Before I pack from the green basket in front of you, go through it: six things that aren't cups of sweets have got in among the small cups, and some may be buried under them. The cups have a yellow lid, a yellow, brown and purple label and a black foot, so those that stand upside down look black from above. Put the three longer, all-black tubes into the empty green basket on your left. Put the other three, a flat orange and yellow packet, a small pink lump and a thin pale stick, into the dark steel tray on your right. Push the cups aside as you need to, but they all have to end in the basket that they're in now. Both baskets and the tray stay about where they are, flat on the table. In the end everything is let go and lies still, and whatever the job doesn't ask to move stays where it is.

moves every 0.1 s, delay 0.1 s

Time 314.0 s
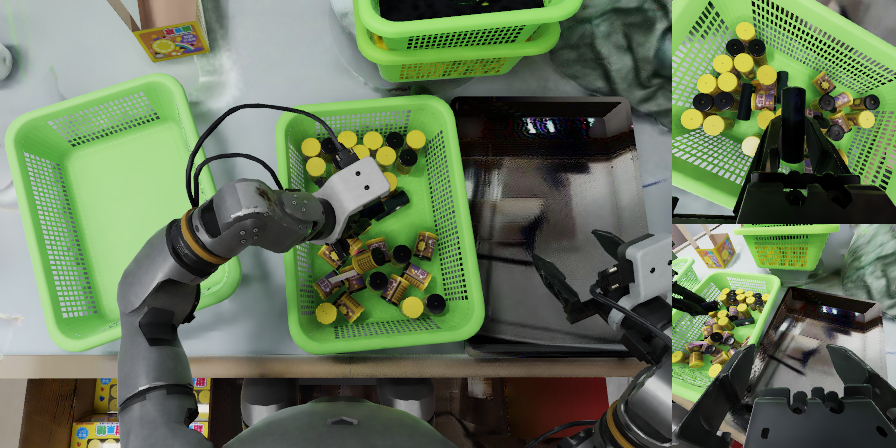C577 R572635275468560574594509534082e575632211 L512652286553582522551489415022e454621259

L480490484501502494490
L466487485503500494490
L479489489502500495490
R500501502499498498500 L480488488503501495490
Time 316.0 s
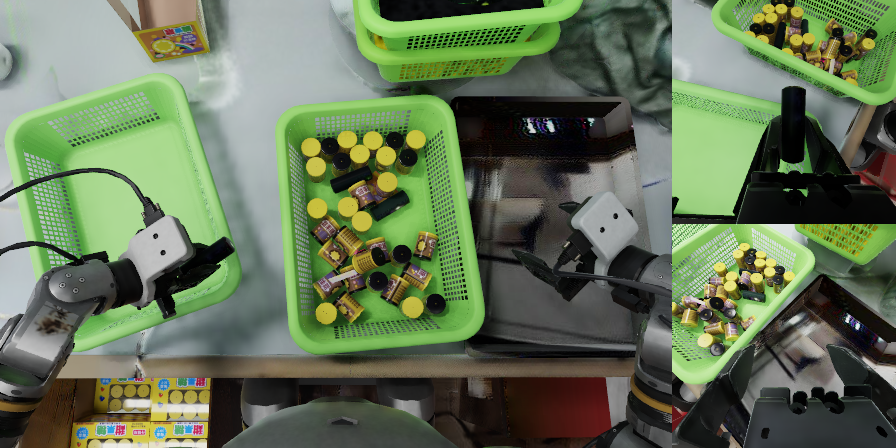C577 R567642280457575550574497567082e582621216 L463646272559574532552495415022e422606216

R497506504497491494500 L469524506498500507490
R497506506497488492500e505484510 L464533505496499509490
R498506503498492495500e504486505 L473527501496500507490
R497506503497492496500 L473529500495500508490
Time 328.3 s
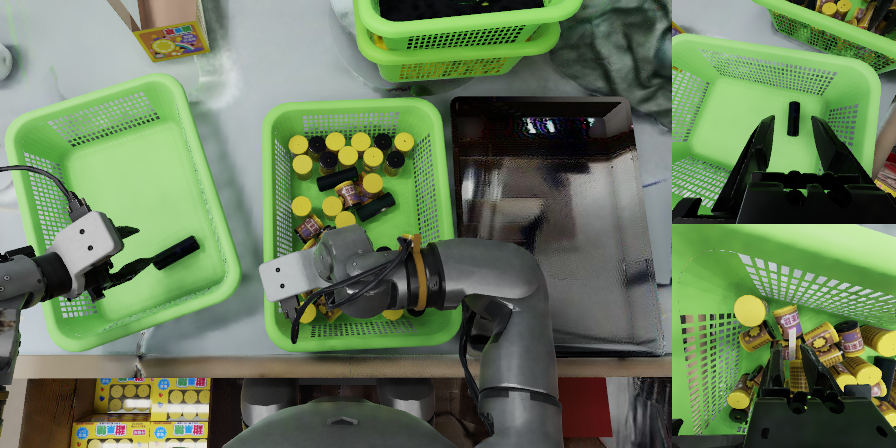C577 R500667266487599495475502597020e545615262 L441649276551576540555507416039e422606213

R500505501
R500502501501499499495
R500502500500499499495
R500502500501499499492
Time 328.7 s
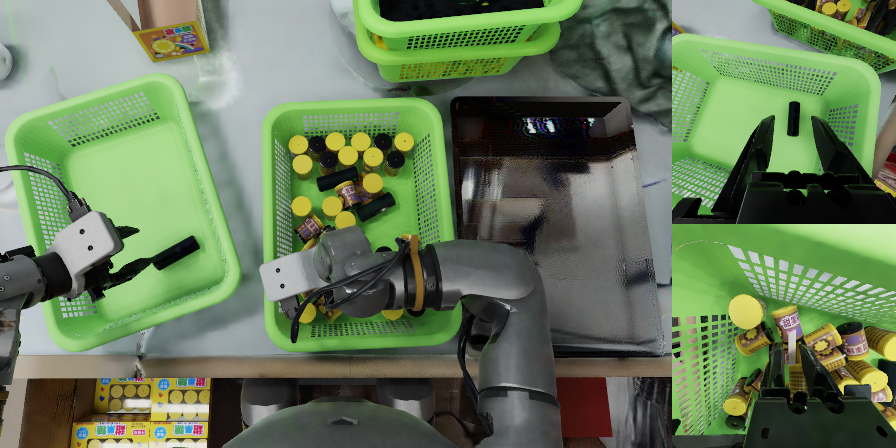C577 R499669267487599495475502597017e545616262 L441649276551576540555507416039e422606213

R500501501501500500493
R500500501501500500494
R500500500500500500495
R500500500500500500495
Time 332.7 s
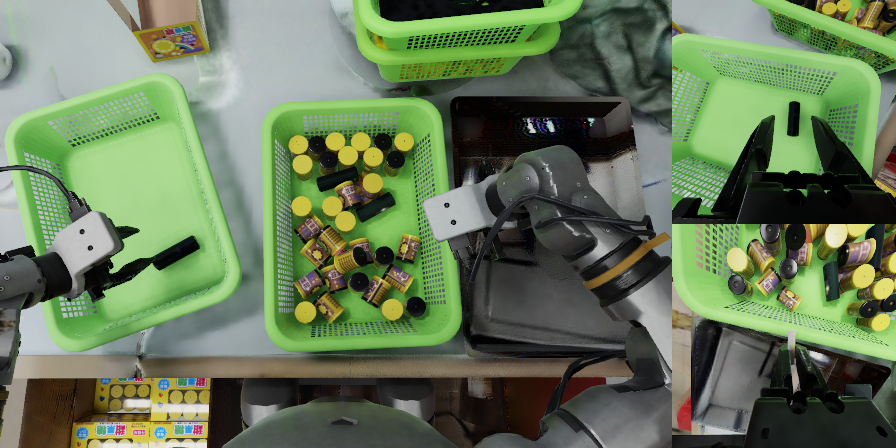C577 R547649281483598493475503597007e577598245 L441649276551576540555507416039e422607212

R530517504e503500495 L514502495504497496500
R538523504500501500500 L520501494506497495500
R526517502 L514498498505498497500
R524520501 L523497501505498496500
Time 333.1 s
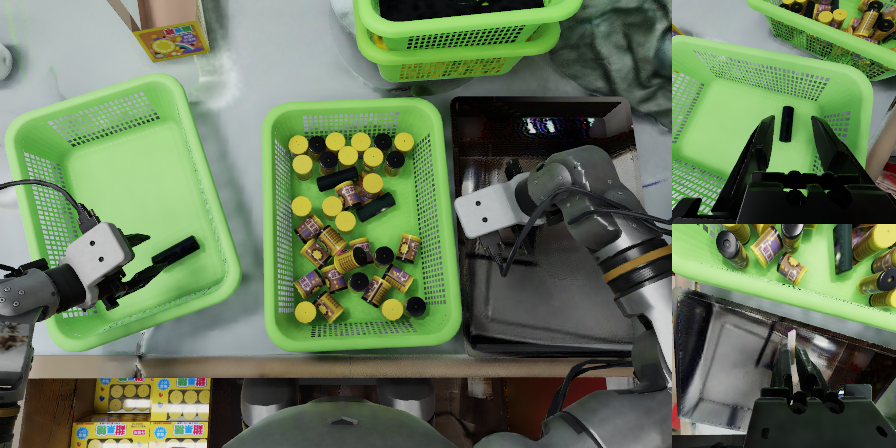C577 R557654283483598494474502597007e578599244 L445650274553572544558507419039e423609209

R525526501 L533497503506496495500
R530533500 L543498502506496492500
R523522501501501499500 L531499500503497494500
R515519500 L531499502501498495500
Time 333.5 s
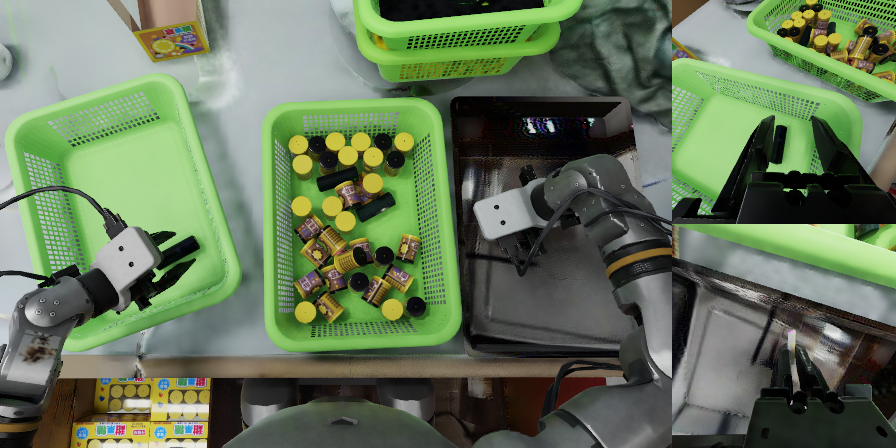C577 R564663284482598494474501597007e577603244 L455649275555566551561510422039e423612208

R511519499 L535500504500497496500
R510524497 L544500504499498495500
R509518497 L532504499498499496500
R507514497 L532506498495499498500
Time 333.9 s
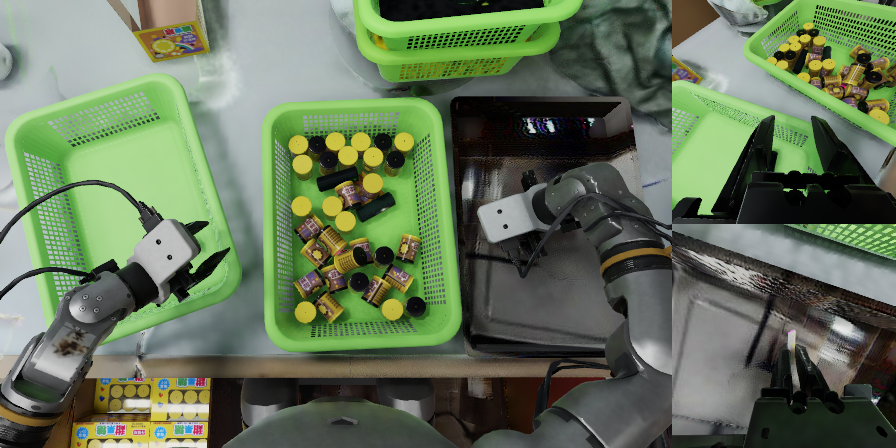C577 R567669285482598495474500597007e576606245 L466647278556561556564510424039e423614213

R505513497 L535506500495499500500
R503513497 L538506498494500500500
R504510497 L537514495490501502500
R505507496 L539512498489501504500
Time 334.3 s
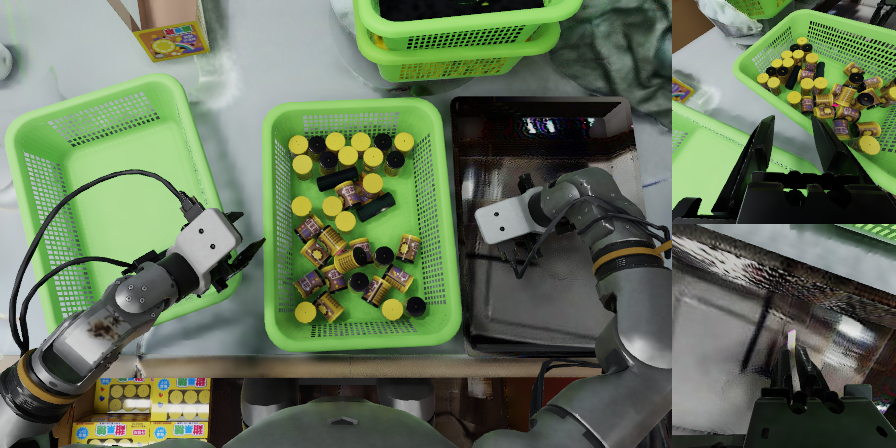C577 R567672285481598496474500597007e575608246 L478645281556561556565510425039e424616224

R505505496 L538511500490502505500
R504505496498501499517 L535517499488502507495
R504504496498501499517 L534518502489502509495
R504505496498501499511 L538515505490503509500
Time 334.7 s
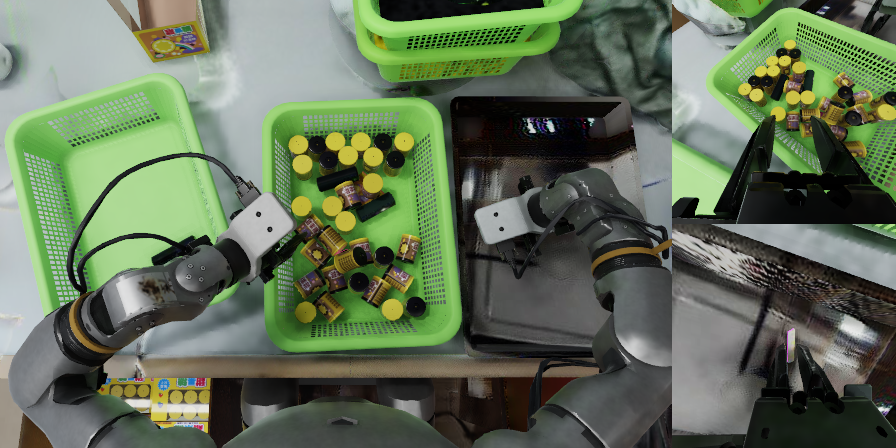C577 R567673285481598496474499597016e575609246 L492646283554567551564506423036e432622241

R504504496 L525512503492502508500
R505503496 L525514502493502508500
R504502495 L530513506494501508500
R504502495 L540513507494502508500
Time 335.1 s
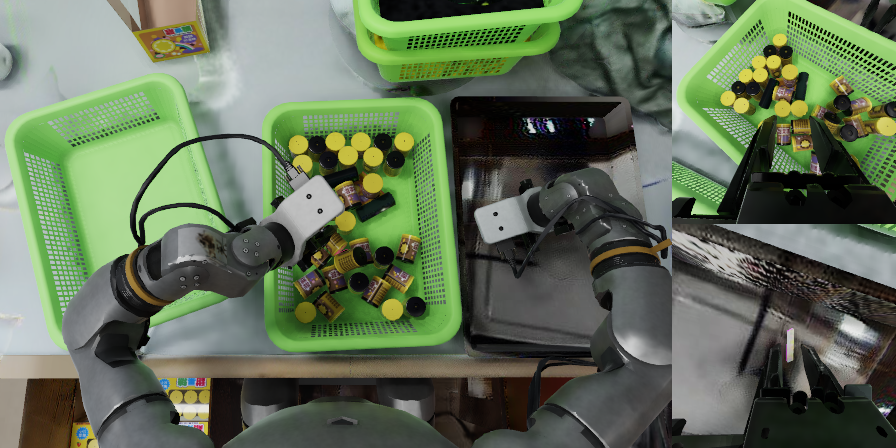C577 R567674285482598495475500597022e575609246 L503649286549576544562505422034e443622253

R504501497 L526511505496501507500
R504496497 L523516505497501507500
R503491497 L525520506498501508500
R502487499 L532521508498501508500
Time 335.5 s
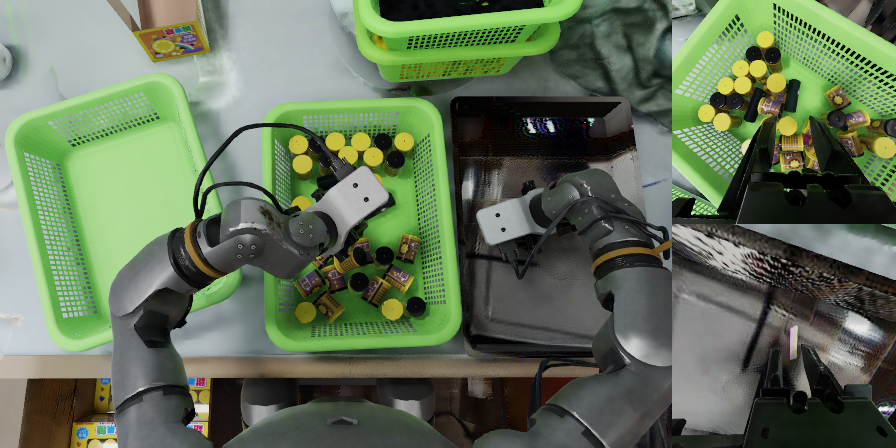C577 R569673284483598494475501597022e575609246 L513654288543582538561504421034e455622259

R499475501 L519513507500500506500
R499466502 L507505505501500503500
R499472502 L503499502503501501500
R496476501 L505496501503502500500
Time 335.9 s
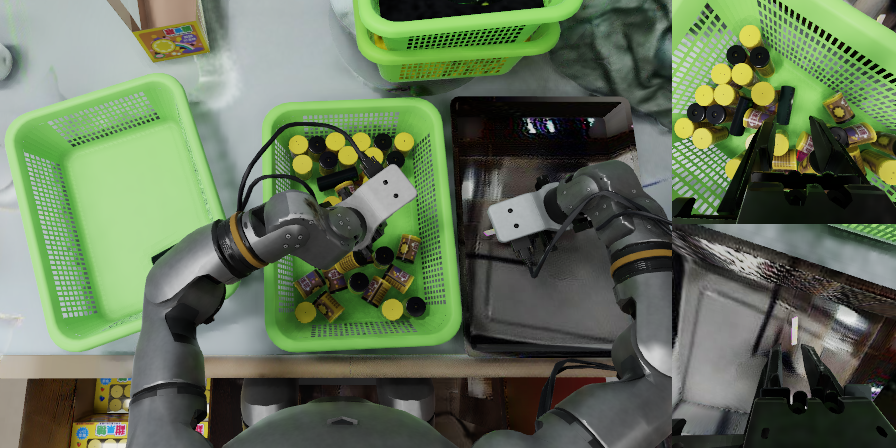C577 R570665284484599494475502597022e577604244 L518659289538585536562506422034e463623261

R497477501 L505496501503502500500
R497475502 L505496500502502500500
R497479502 L504496500
R497484501502500502500 L503497500
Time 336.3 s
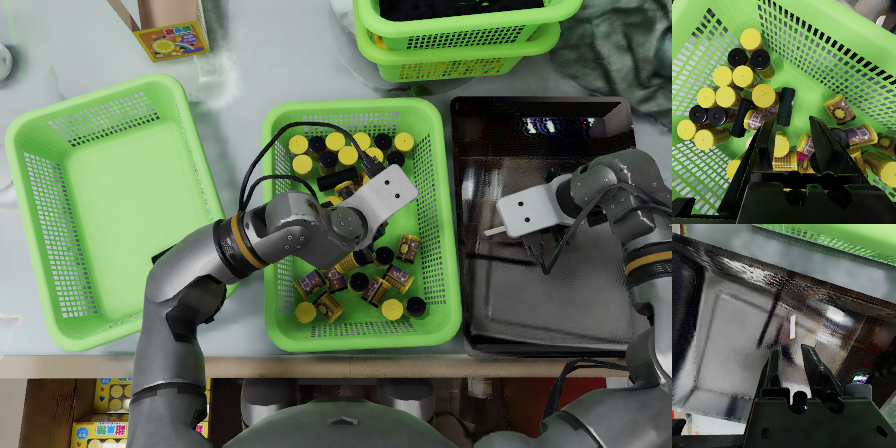C577 R570657284484599494475502597022e578600243 L518659290538585537561507421034e463622261

R497487501 L502499499
R497488502
R497489502
R498490502
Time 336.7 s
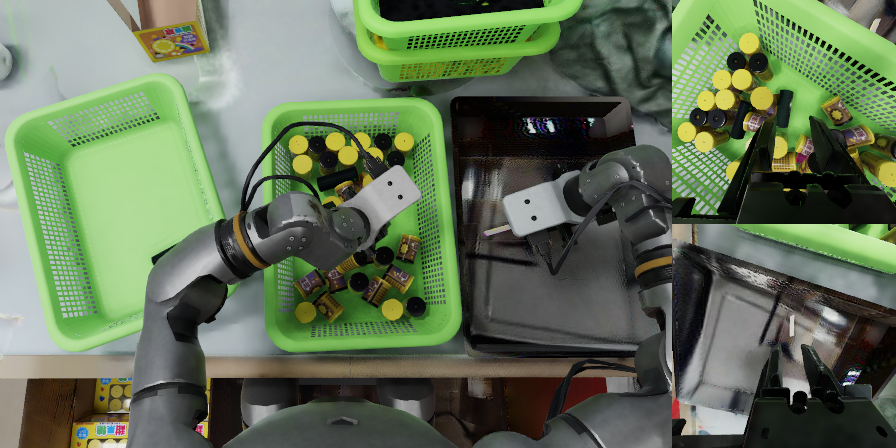C577 R570653284484599494475501597022e578599242 L519659289539584537561507421034e463622262

R498490502
R497490502
R498490502e499490500
R498493502e499491501
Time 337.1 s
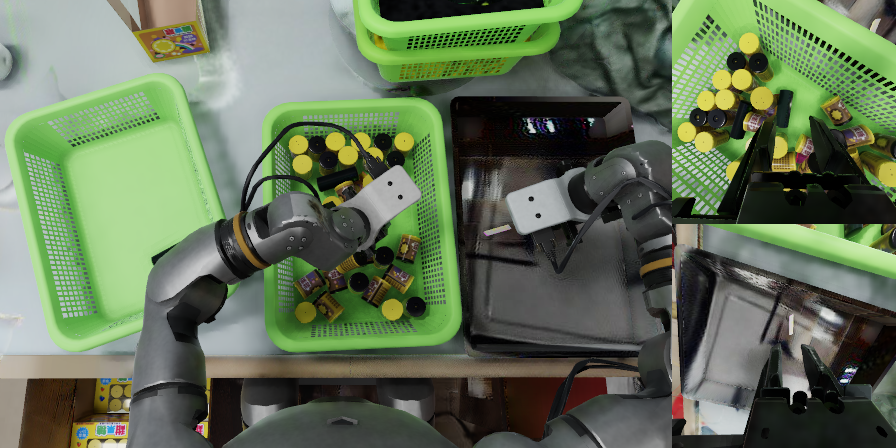C577 R570650284484599495475501597022e579597242 L519659289539584537561507421034e463622262

R499499499
R500503497
hold
hold
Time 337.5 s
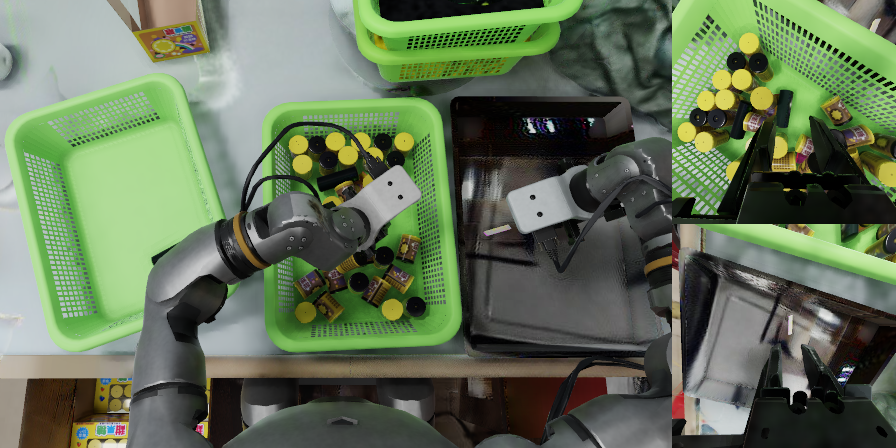C577 R569649284484598495474501597022e578595242 L519659289539584537561507421034e463622262

hold
hold
hold
L499504501501499506500
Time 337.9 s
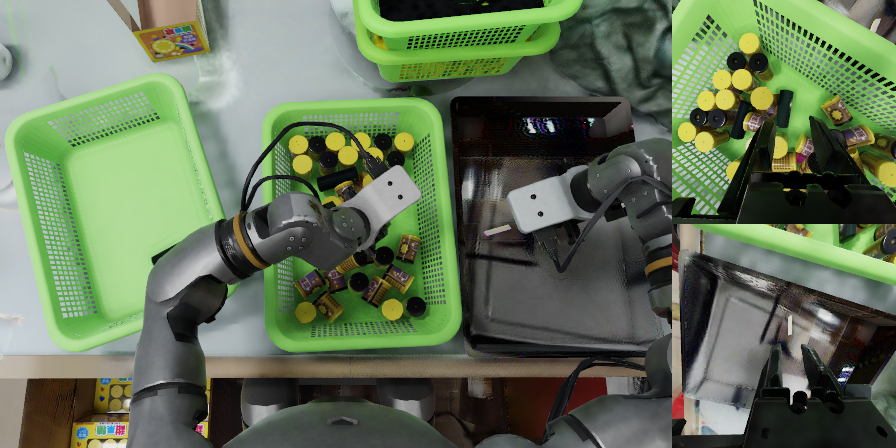C577 R569649284483598495475501597022e578595242 L519659290539584537561507421034e464622262

L498509503501499512500
L497516503500498517500
L493521505500497519500
L494526506500498513500
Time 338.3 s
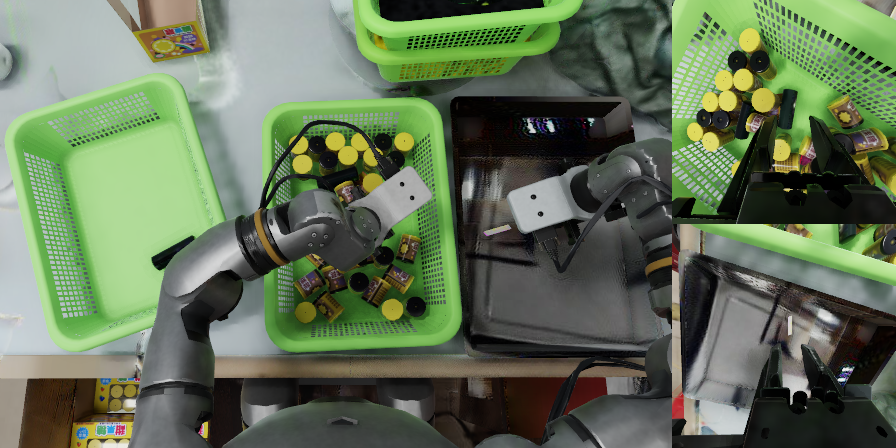C577 R569649284483598495475500597022e578595242 L520661291527588540560517422034e469621263

L495529508500499507500
L495525509
L497521505
L498516501
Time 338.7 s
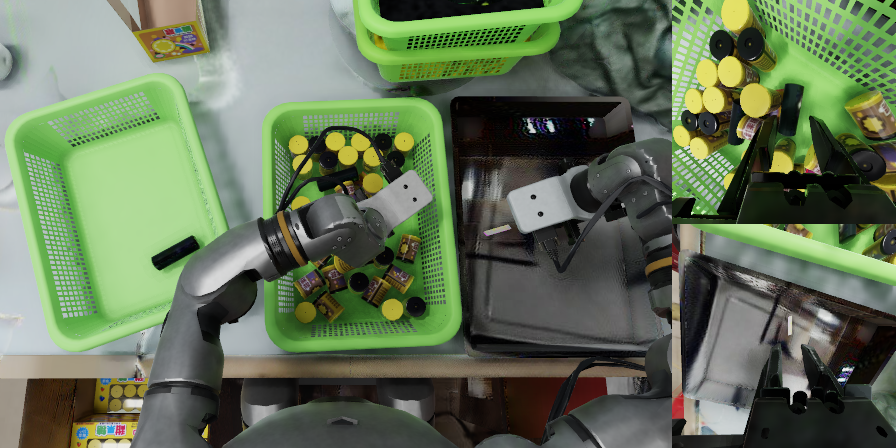C577 R569649284483598495475500597022e578595242 L519669292519590540559521422034e472622262

L499513500
L500511498
L500510497
L499507497
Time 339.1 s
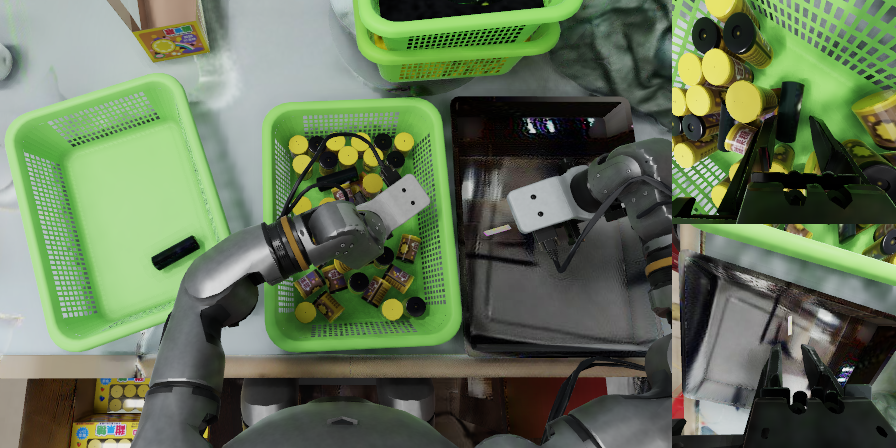C577 R569649284483598495475500597022e578595242 L519673292519590540559522422034e473623262

L499506498
L498505497499500501466
L498505497499500501466
L498504498499500501478
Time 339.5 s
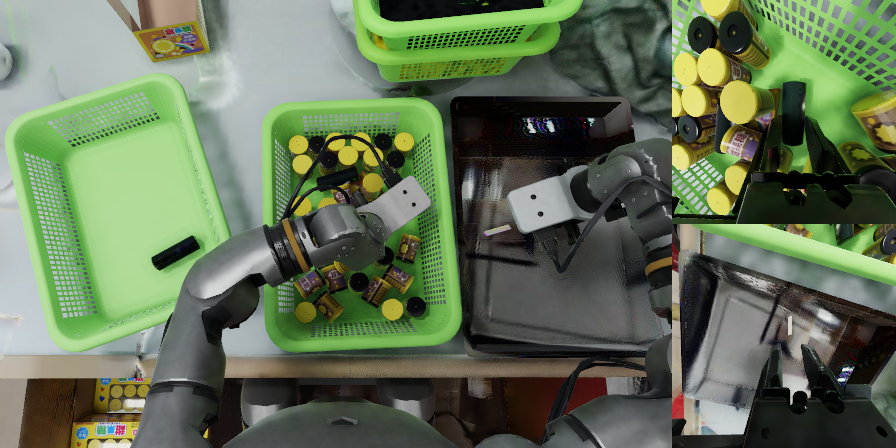C577 R569649284483598495475500597022e578595242 L519674292519589541559522423023e473624261

L498504498499500501478
L498504498498500501478
L498495497
L498486496
L500470495499500499490
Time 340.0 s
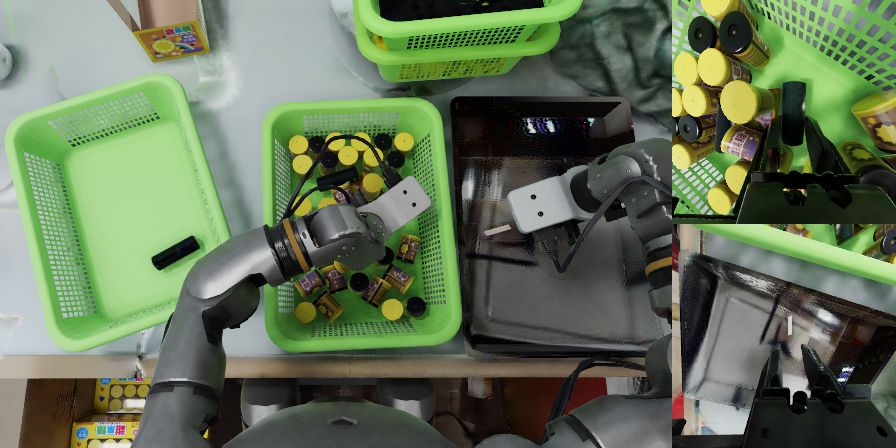C577 R569649284483598495475500597022e578595242 L519673292518590540559522422023e473623261

L503457497500501495490
L493456502501501493490
L483461504501502493490
L488475503501502495490
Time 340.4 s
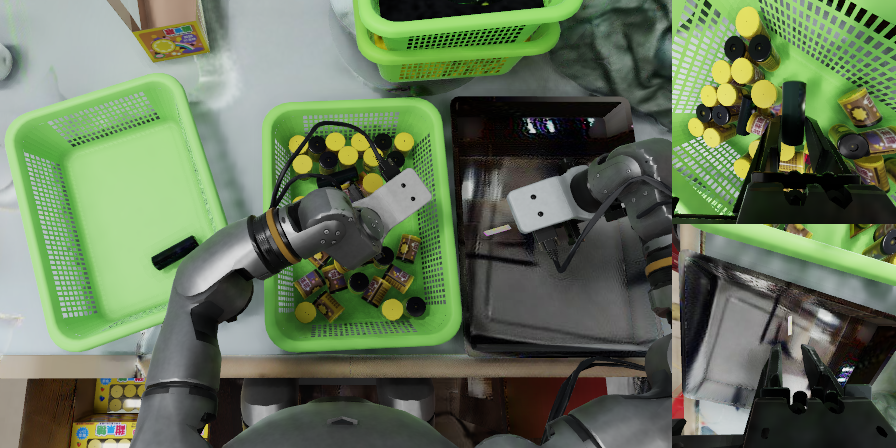C577 R569649284483598495475500597022e578595242 L516662291521589539560520423023e470621263

L499485500500502496490
L504492500
L504493500
L503494501
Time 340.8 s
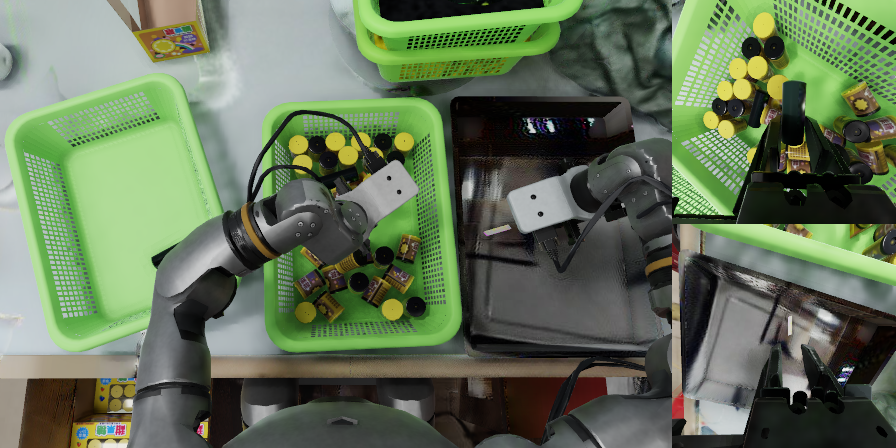C577 R569649284483598495475500597022e578595242 L514659292524589539560518422023e466620263

L503494501
L501496501
L501497500
hold
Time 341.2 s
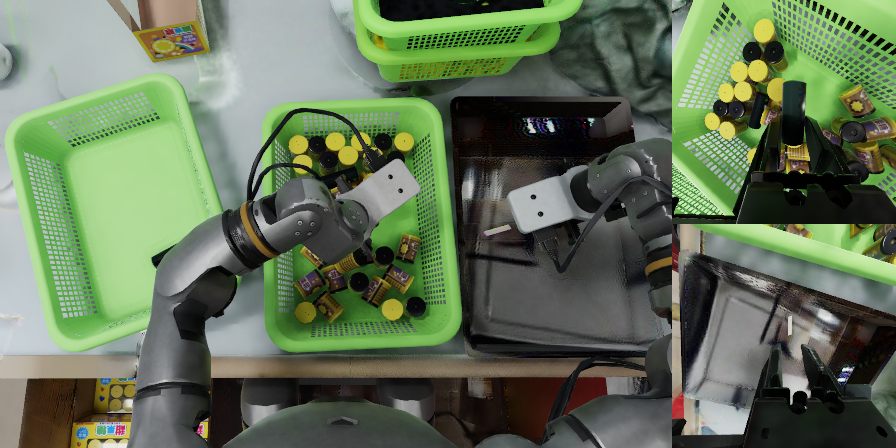C577 R569649284483598495475500597022e578595242 L514658292525589539560518422023e466619263

hold
hold
hold
L489497504
L479493507499500500490
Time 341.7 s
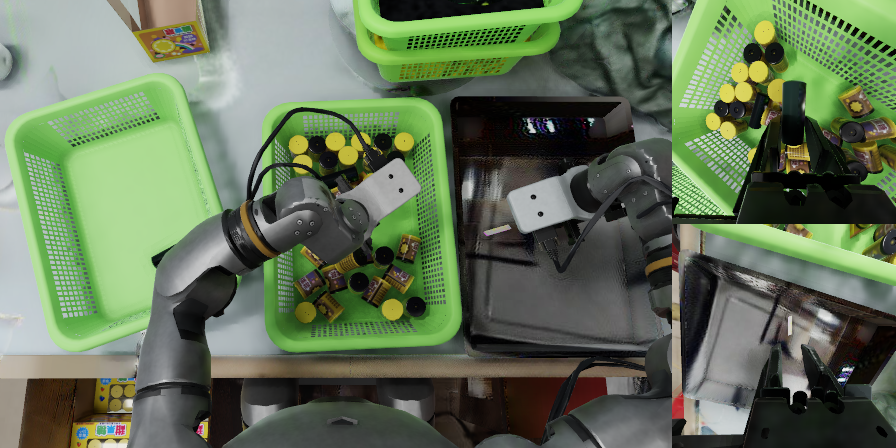C577 R569649284483598495475500597022e578595242 L514657292525589539560518422023e465619263

L468489509498500499490
L464486509497500499490
L464486508497499499490e469479496
L466486505e470478494
